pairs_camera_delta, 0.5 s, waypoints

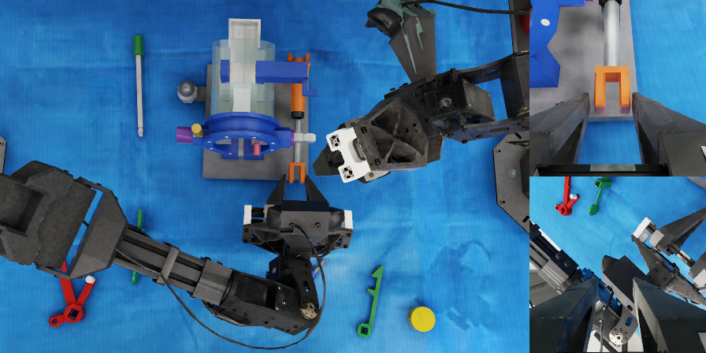R 69 -16 556, -68 25 69, 65 -24 72, 20. L 47 8 775, 3 -79 61, 100 5 1, 23. Camera 809, 2 -21 -98

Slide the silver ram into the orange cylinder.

R: position x=+0 y=+0 z=+0 rotation rx=+0.1 ry=-0.1 rz=+0.0 grip=-1 | L: position x=+0 y=-6 z=+1 rotation rx=+0.1 ry=-0.1 rz=+0.0 grip=-23
